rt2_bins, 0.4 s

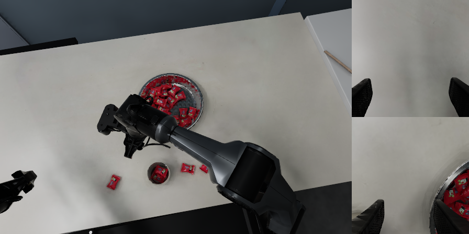R 296 41 98, 4 8 -100, 89 -47 0, 53. L 202 367 160, 42 4 -91, 40 -90 14, 84. Camera 115 -43 760, 31 -5 -95, -18 -98 -1

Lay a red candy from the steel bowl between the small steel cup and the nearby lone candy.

0 147 105 121 124 132 134 121 128 128 128 128 128 128 40
